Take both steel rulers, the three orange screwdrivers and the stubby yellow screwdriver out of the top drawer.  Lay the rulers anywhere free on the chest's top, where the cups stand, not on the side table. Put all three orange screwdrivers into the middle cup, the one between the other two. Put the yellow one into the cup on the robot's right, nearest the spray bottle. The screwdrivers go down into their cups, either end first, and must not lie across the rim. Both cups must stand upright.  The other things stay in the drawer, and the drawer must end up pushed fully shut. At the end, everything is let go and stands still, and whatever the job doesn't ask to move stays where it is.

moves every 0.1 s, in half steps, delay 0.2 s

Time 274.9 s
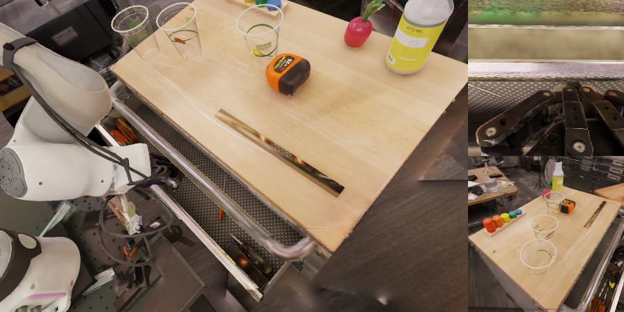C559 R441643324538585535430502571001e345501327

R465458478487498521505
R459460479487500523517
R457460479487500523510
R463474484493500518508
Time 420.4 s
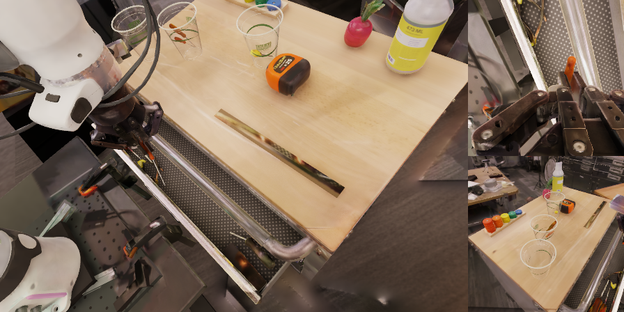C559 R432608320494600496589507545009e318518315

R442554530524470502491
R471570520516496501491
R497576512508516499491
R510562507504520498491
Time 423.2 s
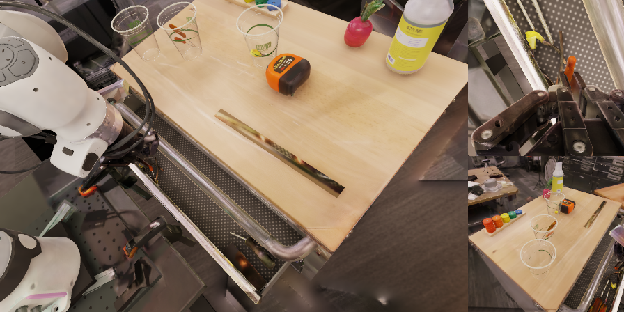C559 R422630324496599512595500532009e314516309

R500498504
R500498504
hold
hold
hold
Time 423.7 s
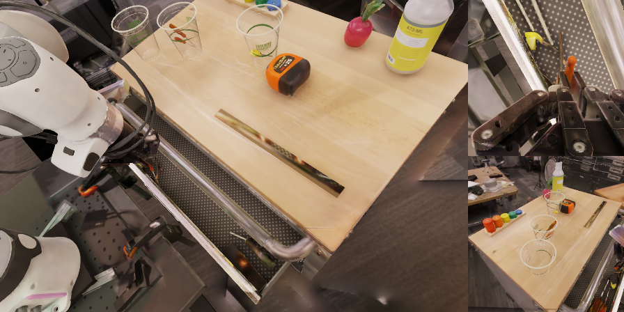C559 R422630324495599512595500532009e315515310

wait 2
R498502498500494500491
R496504496500488500491
R494504496500478500491
R492506497498468500491
R492506499498458500491
R494506500498452502491
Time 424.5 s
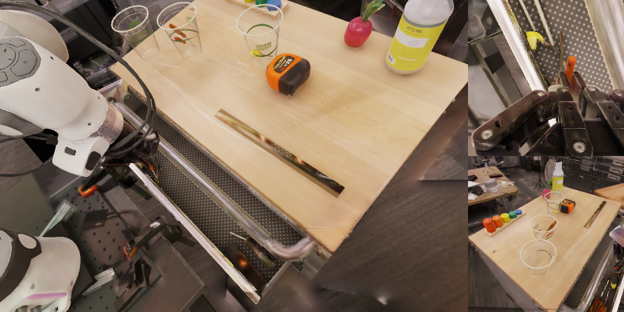C559 R422630324495599512592499540009e315515310

R496506500498464502491
R498504496498478504491
R497504492496488504491
R497504492496494504491
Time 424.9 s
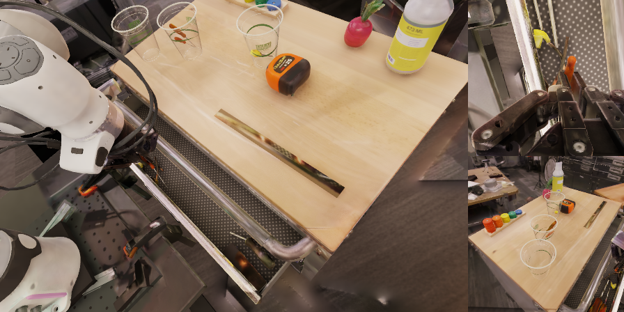C559 R421630325495599512584498554009e315515310

R495504492496496504491
R495504492496496504491
R499502492496498504491
R502502494
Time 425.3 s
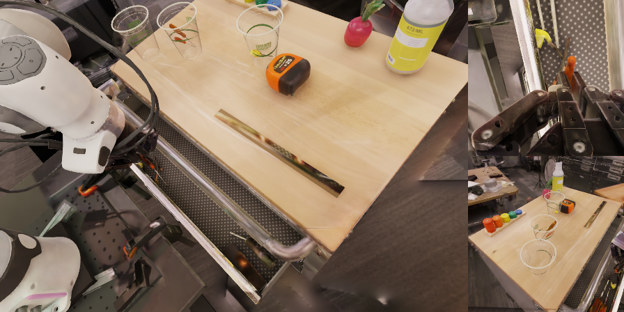C559 R421630325493599512582499557009e315516311

R504500498
hold
hold
hold
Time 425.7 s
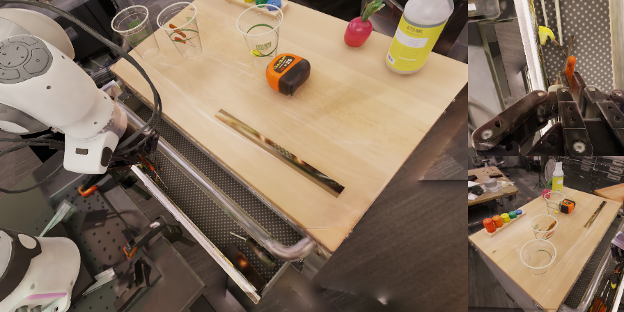C559 R421630324492599510582501557009e316517312

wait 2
R498482502500496500491
R498464504500494500491
R499446508502492500491
R497436512504490500491
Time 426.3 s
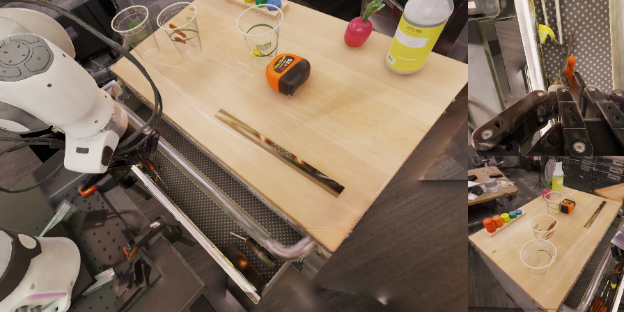C559 R421630324492599509581502558009e316517312

R495432510504490500491
R492432507502490498491
R492412503504482500491
R490394501506474502491
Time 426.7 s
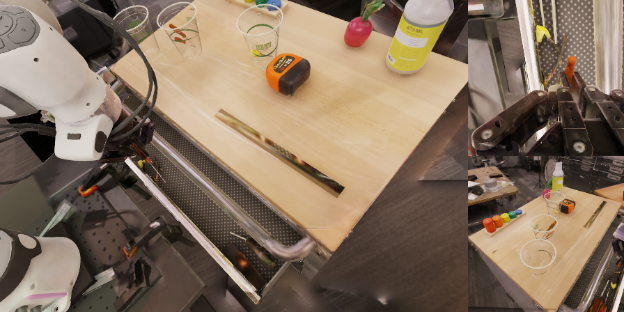C559 R422622325491599509579502562009e315515310

R494366506510460507491
R501348514515448511491
R510360531513438515491
R517380545511434517491
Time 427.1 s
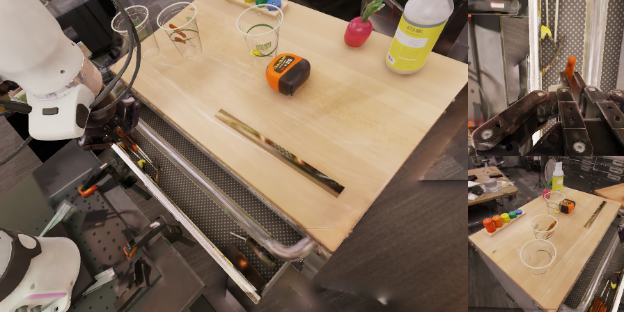C559 R422606326488599508568502573009e313513306

R526406558507430522491
R530418568508428526491
R533422578508426528491
R533422584510426529491
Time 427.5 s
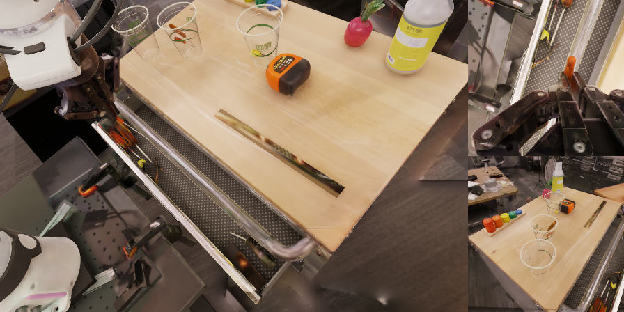C559 R424589330481598504540504591009e319506308

R532424588510424531491
R532426590508424532491
R532430594508424532491e646406499
R534432596510424529491
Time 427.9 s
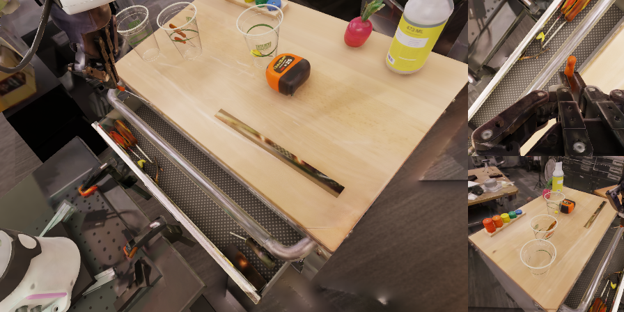C559 R429577340470595493499507600009e336494313

R534440600504424530491
R534444600500424530491
R535450606494426528491
R537452608492426527491
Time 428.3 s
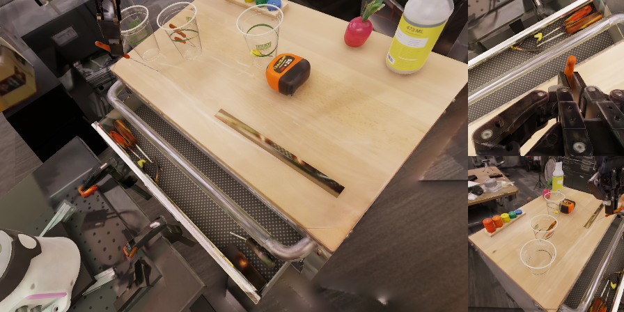C559 R433572350464591480466507594009e351487316

R539454610492426525491
R539458610489426523491
R541462608487426521491
R545468605485426517491
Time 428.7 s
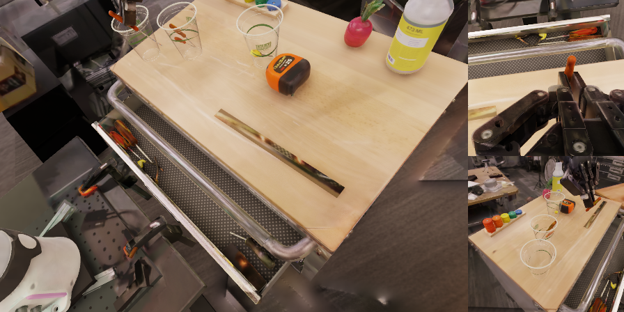C559 R438568364462584461434505575009e370488323

R544478599485430515491
R544484595483432511491
R535488570488450507491
R527488548492468501491
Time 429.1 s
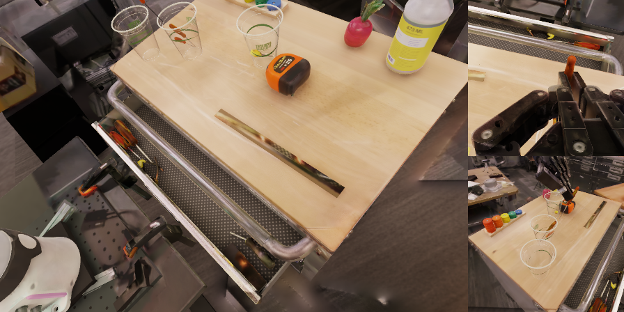C559 R442564377469577445413500549009e383499332

R518484531498482498491
R512478523502488496491
R505476520504492498491
R503476518506494498491
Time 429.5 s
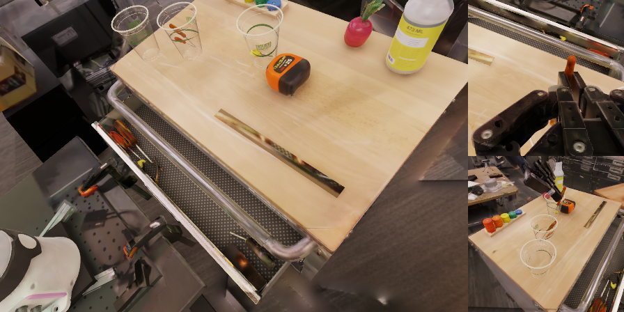C559 R445566382475573436407500536009e391510338

R501480514504496498491
R501490508
R498496504
hold
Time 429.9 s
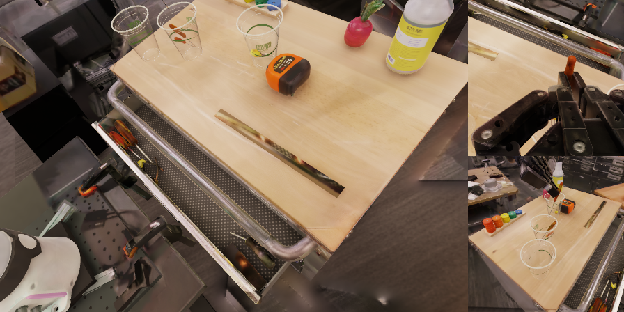C559 R446563384478574436406500533009e393510338

R498504498
R500504498
hold
hold
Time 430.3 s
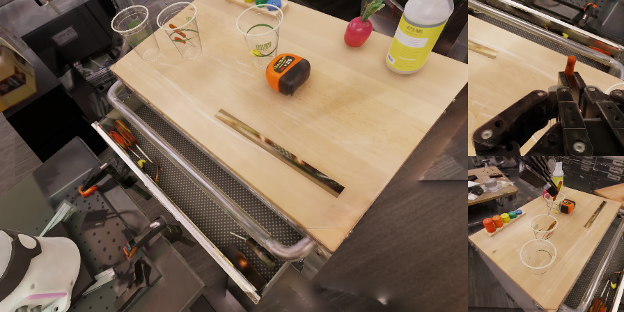C559 R446563384478574436406500533009e393510338

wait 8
R495528510
R493554522
R492570529
R498590532
R502596530
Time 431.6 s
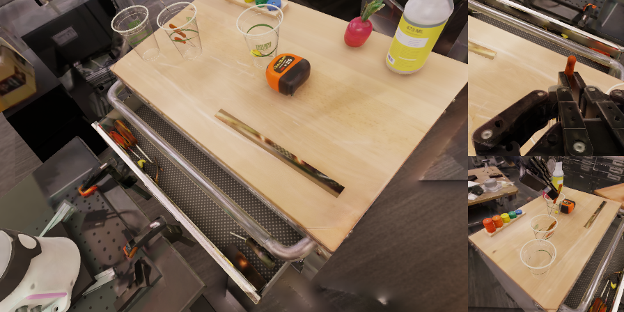C559 R445566385477573435405500533009e393512338

R506582526506502498491
R505574522506504498491
R503564520508504497491
R501556520508504497491
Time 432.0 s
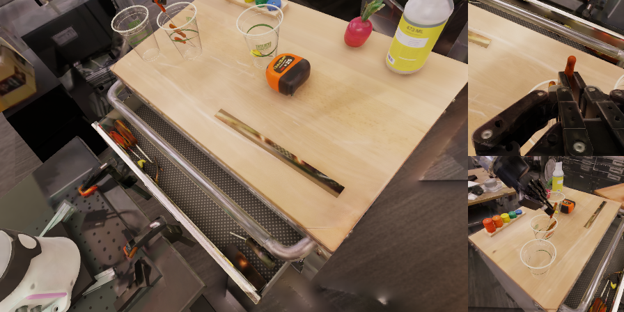C559 R445578387479572434405501531009e393517341

R499544520508504499491
R497538518508504499491
R497534518508504497491
R497532516508504497491
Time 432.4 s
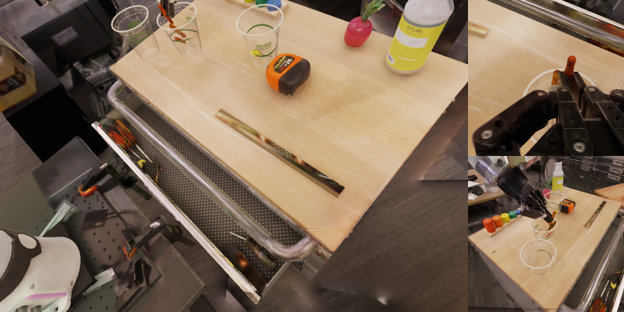C559 R446586387478572434405500531009e392520342

R497530516506504498491
R495530516506504498491
R495530516506504498491
R497530516506504498491
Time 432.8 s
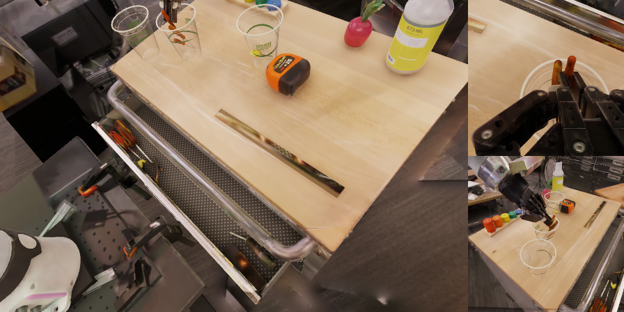C559 R446588387478572434405500531009e392521342

R497524516506504498491
R497518516508504497491
R497512516508504497491
R497510516508504497491
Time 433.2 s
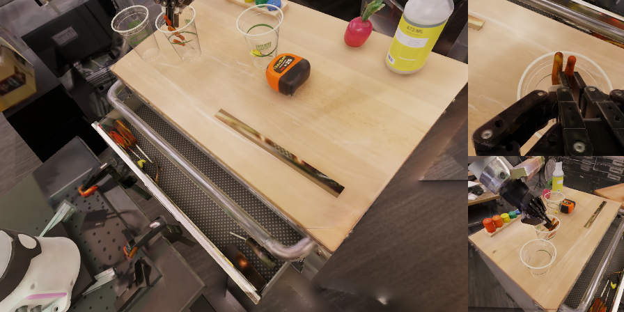C559 R446591387478572434405500531009e392522342

R495508516508504497491
R495508516508504497491
R495504512506504498491
R496500506
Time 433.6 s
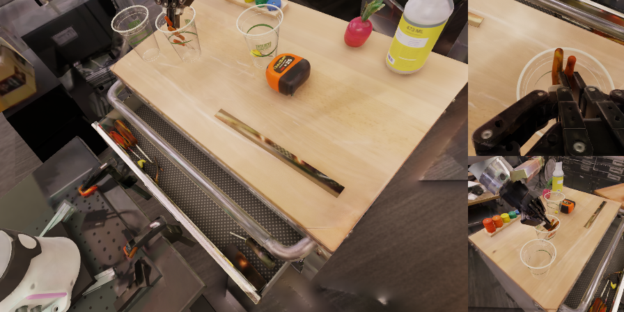C559 R446592388478573435405500532009e392522342

R498496502
R500496500
R500494498
R500496498
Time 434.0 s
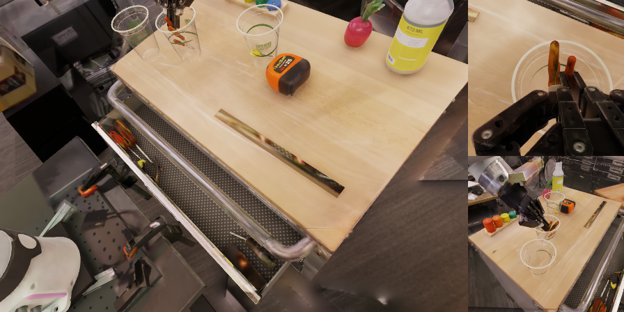C559 R445593390478574437406501533009e391522343

hold
hold
hold
hold
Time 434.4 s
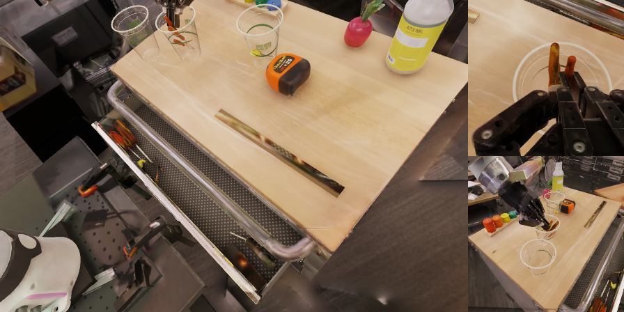C559 R446592389478574437406500533009e391521342

R500500500500498500514
R500500500500498500505
R500500500500498500509
hold
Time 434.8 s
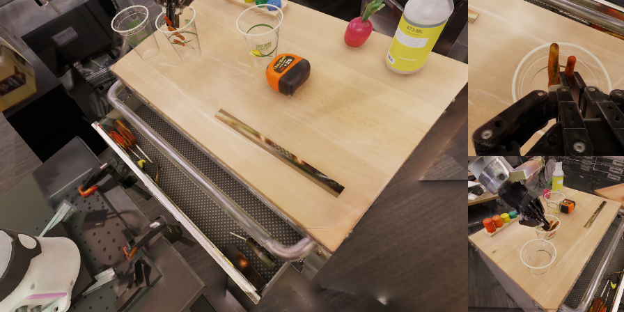C559 R445592389478575437406500533017e391521342

R502484500498500502506
R504470500
R504440494502500500500
R503412488506500498500
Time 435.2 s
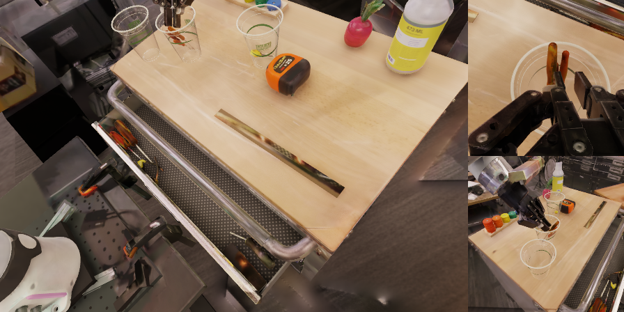C559 R445592390478575437406500533019e390520342

R496402466512500497500
R486404445518500495500
R477436421522504495500
R470468402524508494500
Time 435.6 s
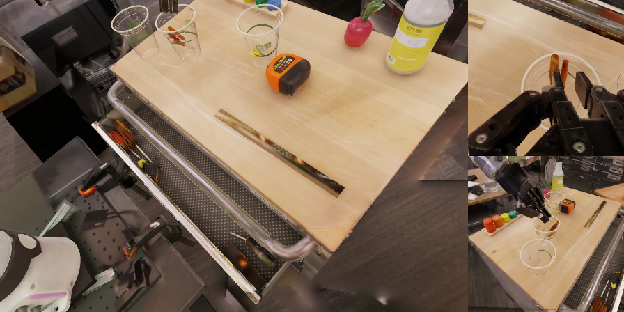C559 R447582389480578441406502535020e387514340

R460498382524512494500
R457518368524514494500
R453528359526516494505
R451530355530518492505
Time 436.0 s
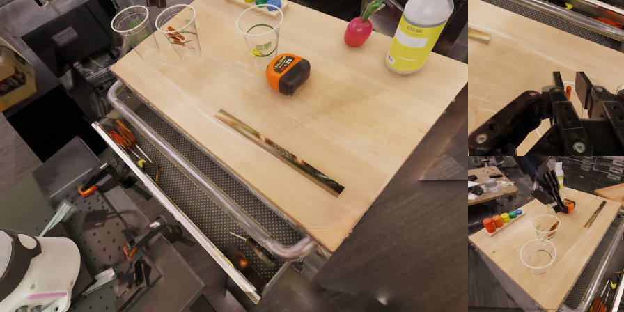C559 R445575376482587454409503542020e370496329

R451530367524536492510
R453530385516552495506
R460532404510568495510
R473528422508576493506
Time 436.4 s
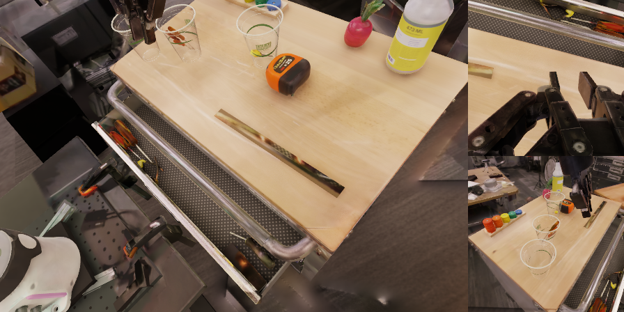C559 R440578358481592465415503553029e358484316

R481522429507580490511
R486518433505582486506e431520490
R488516435503582484511e420534499
R492516432499582482506
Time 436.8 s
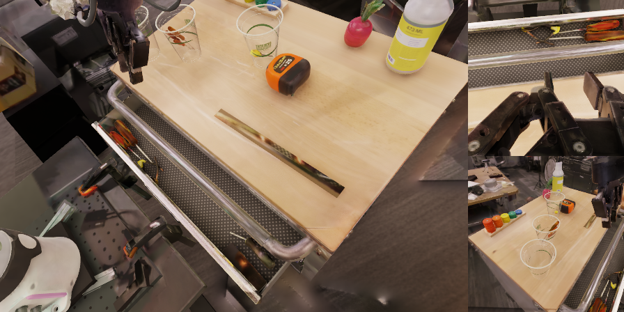C559 R434584344469593478441499581040e353480308

R496516430497580480510
R498516430497580478506
R498522432494580476511
R496526434492580476507
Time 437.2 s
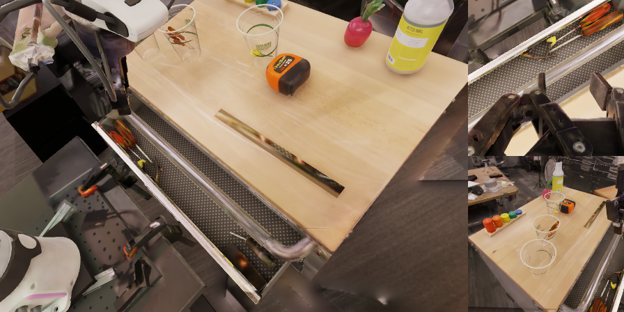C559 R429589332464593493480499598052e346482306

R496538436480576471513
R494546438468572470508
R494556442458568469515
R496566444452566467508
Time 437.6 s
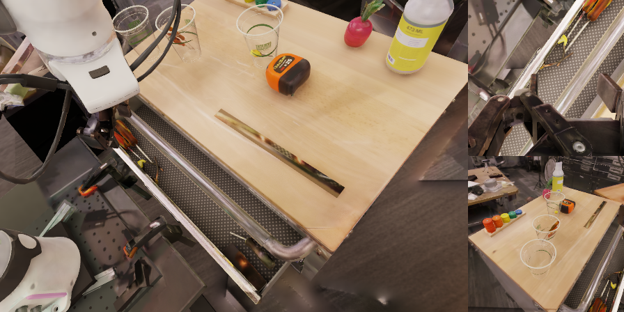C559 R425596321468595503521504598067e336488306

R498572444450566467515
R500576444450566469508
R510548463464546474507e442602530
R517522483479524481500e459578523
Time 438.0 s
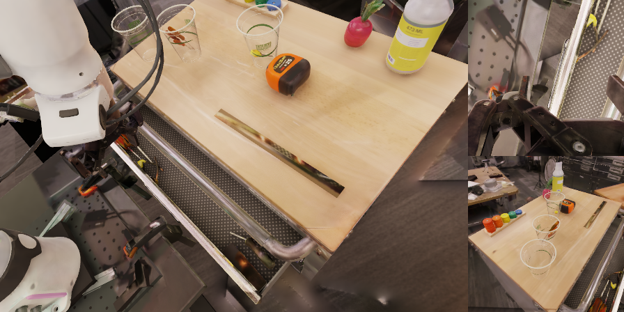C559 R421608312475596491554521581084e326498308

R524500502489510485500
R523492515495504490500
R517492519497500492500
R515492521
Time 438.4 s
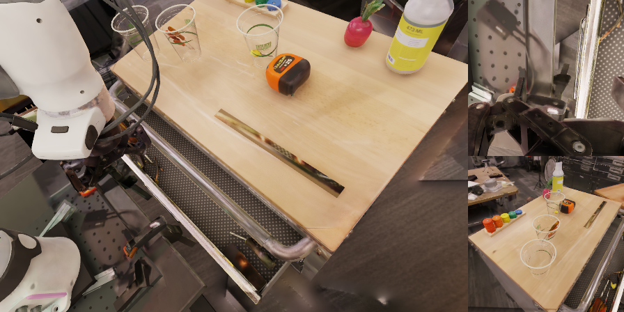C559 R420613306480596483567526569087e321507311

R511492519
R507494516
R503496510
R500498504
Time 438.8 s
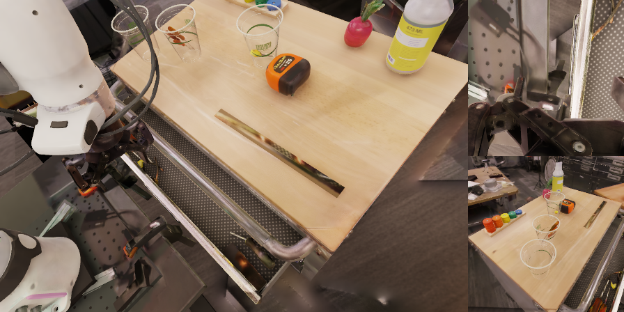C559 R422612308483597482568524569087e319509311

hold
hold
hold
hold
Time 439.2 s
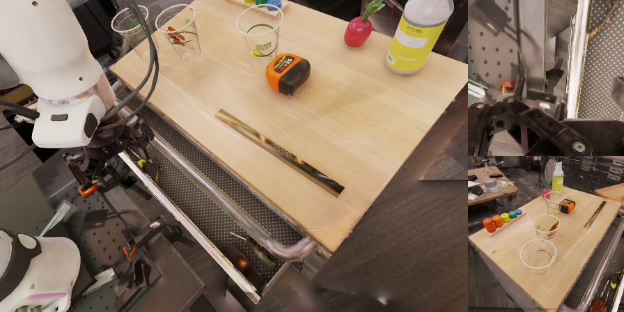C559 R423612308484597481568525569087e318511311

hold
R498530498506500498500
R498560496512500493500
R499572490511500489500
R501584482513498485500
R503584480513496485500
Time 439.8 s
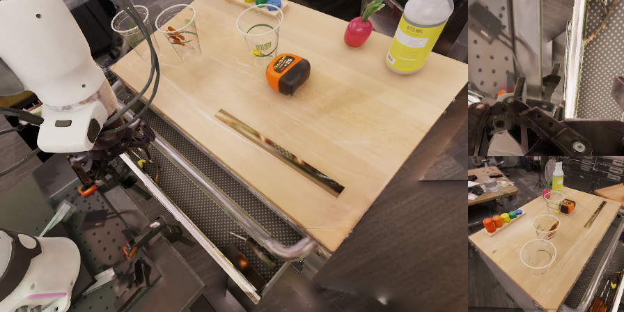C559 R422618310485598486570521569087e318512312

R501578482513494485500
R497568480506494494500e519492519
R495556482500494500500
R497546484496496504500
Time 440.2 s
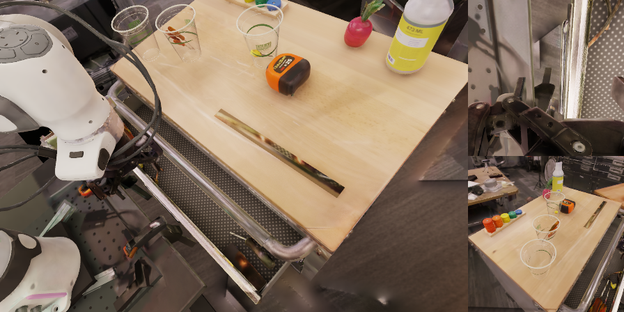C559 R421630308492599491571512569087e317515313

R503532492498496504500
R504526496493496508500
R502520496491494513500
R496518494487494515500
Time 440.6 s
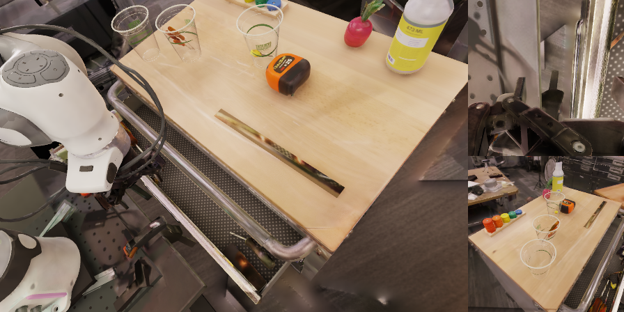C559 R420635306489599488571516569087e319517316

R493514492485494517500
R489510489481494521500
R487508487476494526500
R487504487476496526500
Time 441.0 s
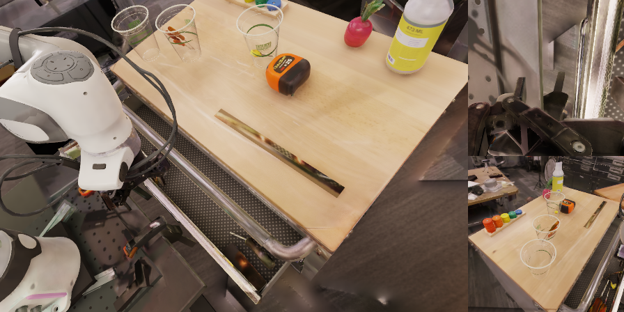C559 R420638305483597483569524568087e324518322

R495502492483498517500
R502500496489498509500
R502498496492498505500
R500496496494498502500
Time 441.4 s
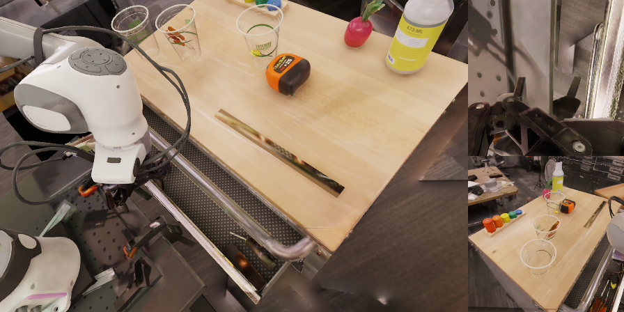C559 R418639304473593475565537566087e330518327

R500496496494496500500
R502494494494496500500
R502496496
R502496498
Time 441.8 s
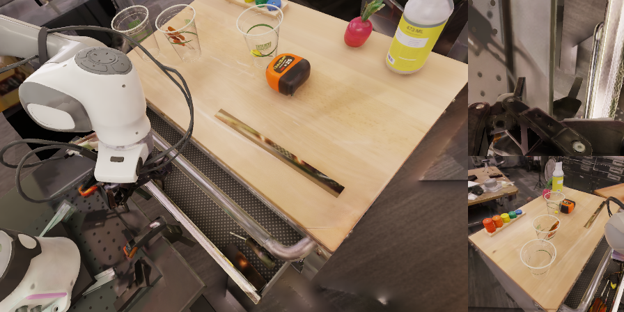C559 R418639303472592473565539566087e332519328

hold
hold
hold
hold
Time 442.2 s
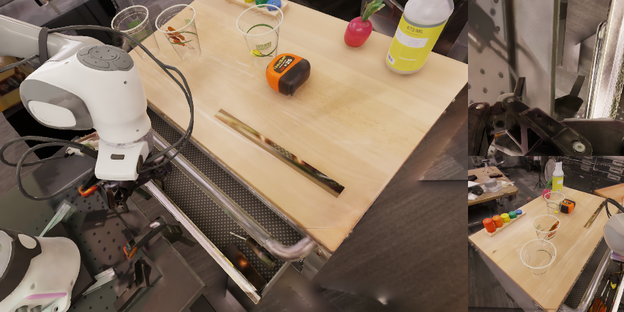C559 R418639303472591471564540566087e332519328

R500500498496500504500
R496502494493500508500
R496504496493502508500
R496508498495502508500
R498508498496502506500
